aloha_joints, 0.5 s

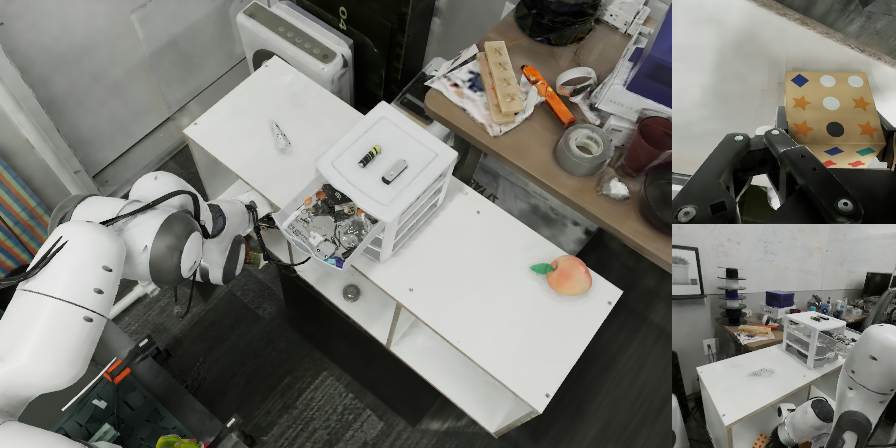R joints 27 84 -3 -88 -3 203 3, 609 294 31, 47 22 -86, -45 89 -1, 59. Camera 215 -326 1333, 35 31 -89, 67 -75 0
[0.471, 1.466, -0.051, -1.528, -0.045, 3.546, 0.051, 0.66]

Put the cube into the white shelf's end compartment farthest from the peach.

[0.479, 1.487, -0.055, -1.476, -0.026, 3.542, 0.060, 0.21]
